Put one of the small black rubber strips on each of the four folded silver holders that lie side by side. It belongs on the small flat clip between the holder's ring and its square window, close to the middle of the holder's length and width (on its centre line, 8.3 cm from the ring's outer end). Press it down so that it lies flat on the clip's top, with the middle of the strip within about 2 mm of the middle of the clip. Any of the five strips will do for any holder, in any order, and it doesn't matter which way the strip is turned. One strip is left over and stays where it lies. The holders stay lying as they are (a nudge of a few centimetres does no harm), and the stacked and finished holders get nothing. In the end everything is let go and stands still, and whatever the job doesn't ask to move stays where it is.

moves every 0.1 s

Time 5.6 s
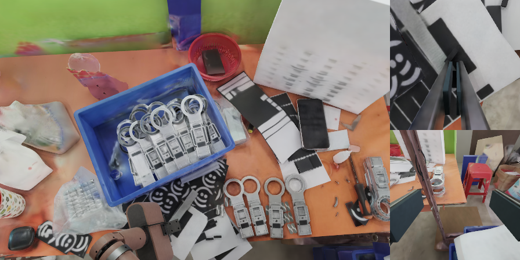C572 R638685227500536593600499500078e650660076 L480714250533594511533500406004e424673173

L503488499
L517480505
L531474511501502500500
L545476515501503500500
L552481517500503500500
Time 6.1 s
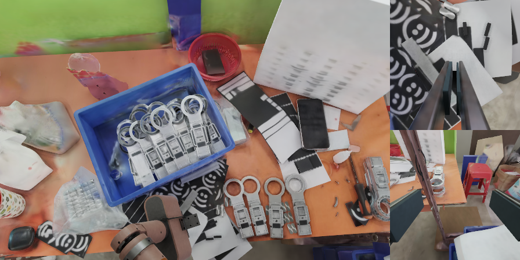C572 R638685227500536593600499500078e650660076 L494705254532594509531499405004e432669182

L557485519500503500500e527478534
L556489519501503500500e523475533
L554493518501504500500
L552496517
L541502513500502500500e518477522
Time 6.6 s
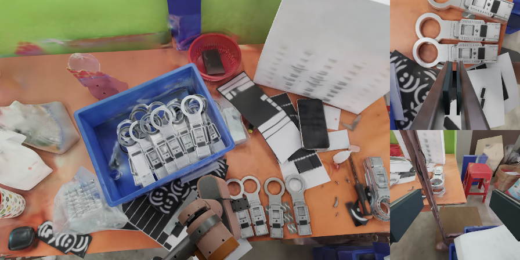C572 R638685227500536593600499500078e650660076 L522701263534594509527499404004e447658196

L530507509e506480520
L513511506
L503513502
L499508500e493497504
L500502499e493496505
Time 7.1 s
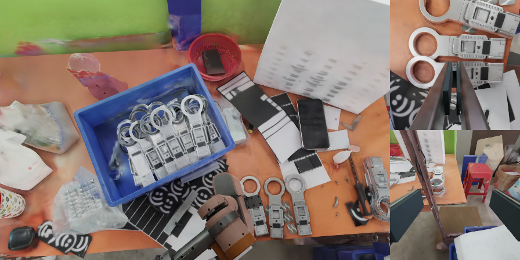C572 R638685227500536593600499500078e650660076 L528706265533594508526499403004e448653200

hold
hold
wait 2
L500503500500500500508
L501506501
L502511500
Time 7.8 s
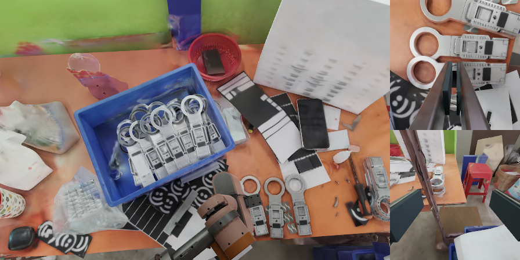C572 R638685227500536593600499500078e650660076 L528707265533594508526499403004e447653201

L501515500e491496505
L500514499e489494507
L499511500
L499507501
L500505500
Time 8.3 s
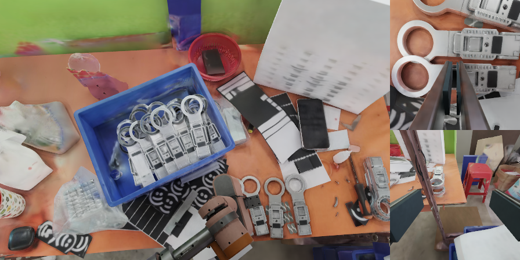C572 R638685227500536593600499500078e650660076 L528713265533594508526499403004e445652202

L500502500
hold
hold
hold
L500499499500500500514
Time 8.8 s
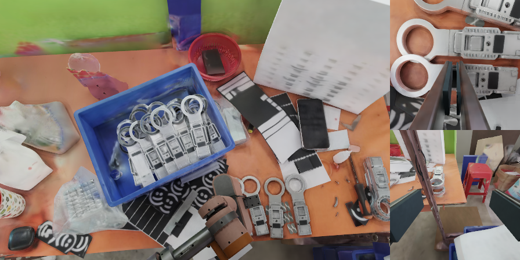C572 R638685227500536593600499500078e650660076 L528713265533594508526499403009e444652202

L500497500500500500505
L498491500500500500504
L497486498500500500505
L487481493500496500506
L477477488500493500500e472505497
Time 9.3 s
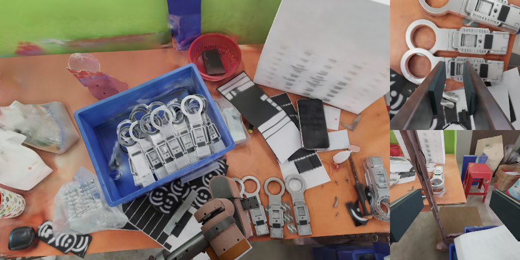C572 R638685227500536593600499500078e650660076 L525707263533594510530499405020e441653201

L468483483500492500509e464510491
L461491481500491500508
L468503484500493500506
L478512489500495500500
L489514494500497500500
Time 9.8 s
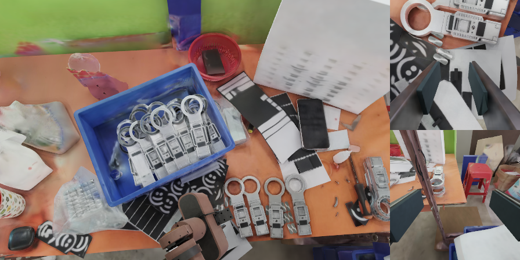C572 R638685227500536593600499500078e650660076 L510706256531594513542499409032e427658195

L497512498
L500507499
L500502500e504504496
Le504503497
hold
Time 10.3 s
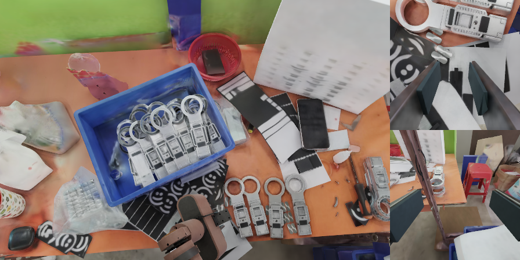C572 R638685227500536593600499500078e650660076 L510709256531594514542499409032e427660193

hold
hold
L500504499500500500488
L501507498500500500488
L501512498500500500490
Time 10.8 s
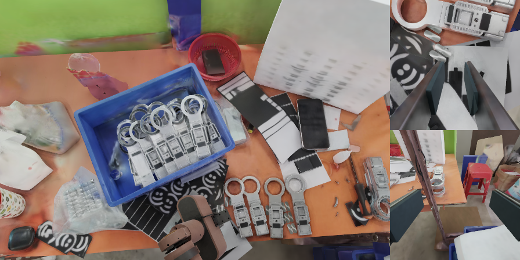C572 R638685227500536593600499500078e650660076 L510710255531594514542499409020e427661192

L501515499500500500492
L500512499
L500507499
L500503500
hold
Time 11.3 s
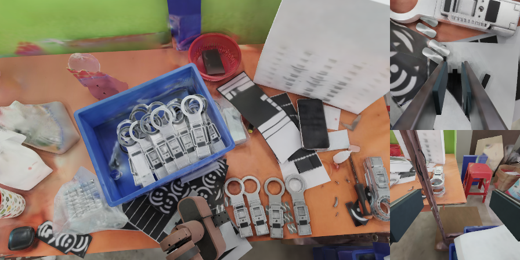C572 R638685227500536593600499500078e650660076 L510715255531594514543499410015e427662191

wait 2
L501500500
L503500501
L502501501
hold
L500501500500500500495
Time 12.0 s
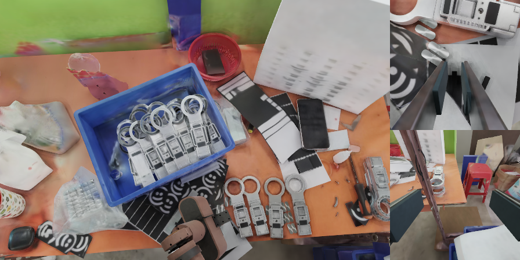C572 R638685227500536593600499500078e650660076 L510715255531594514543499410013e427662191

L500501500500500500495
L500500500500500500495
L500500500500500500495
L500500500500500500495
hold
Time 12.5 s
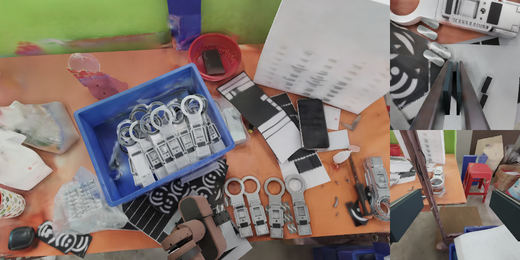C572 R638685227500536593600499500078e650660076 L510715256531594514543499410004e428662192

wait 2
L501494500500500500506
L502487501
L512479505500503500500
L522471509500506500500
L534473515500508500500
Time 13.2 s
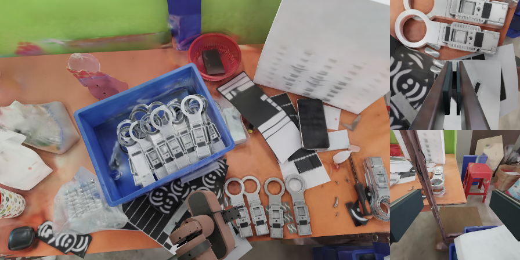C572 R638685227500536593600499500078e650660076 L517706258532594512537499407004e433657197

L543478519501510500500
L544486518501510500500
L544491518501510500500
L533501514500507500500
L524508510500504500500
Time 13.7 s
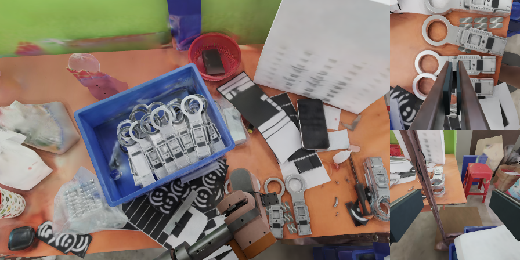C572 R638685227500536593600499500078e650660076 L537702266534594507521500402004e451645206

L512511504
L503511501e499496503
L500507500e496496504
L499502500
hold
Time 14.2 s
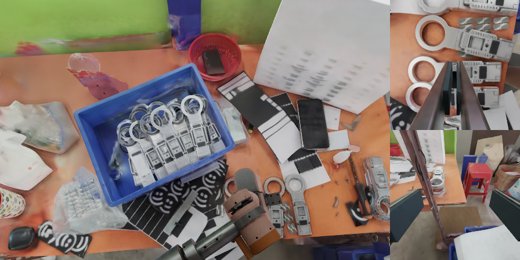C572 R638685227500536593600499500078e650660076 L539706266533594507520500402004e452644207

hold
L500503501500500500508
L501507502
L502513501
L501517501
L500515500
